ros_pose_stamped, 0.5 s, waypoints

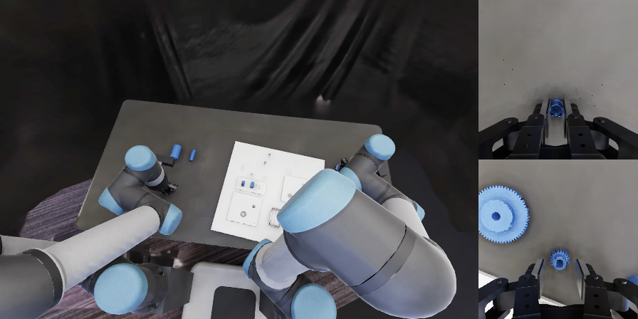R 421 -414 51, 0 0 -100, -96 -29 0, 31. L 330 256 23, 0 0 -100, -13 -99 0, 12. Camera 40 -42 951, 44 3 -90, 10 -100 2
right_pose: {position: {x: 0.4212, y: -0.4144, z: 0.0514}, orientation: {x: 0.804, y: -0.595, z: 0.001, w: 0.002}}
right_gripper: {position: 0.0309}
left_pose: {position: {x: 0.3298, y: 0.2558, z: 0.0234}, orientation: {x: -0.998, y: 0.066, z: 0.001, w: 0.000}}
left_gripper: {position: 0.0123}

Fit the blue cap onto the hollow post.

right_pose: {position: {x: 0.4214, y: -0.4143, z: 0.0516}, orientation: {x: 0.804, y: -0.595, z: 0.001, w: 0.002}}
right_gripper: {position: 0.0306}
left_pose: {position: {x: 0.3307, y: 0.2555, z: 0.0473}, orientation: {x: -0.998, y: 0.066, z: 0.002, w: 0.001}}
left_gripper: {position: 0.0000}
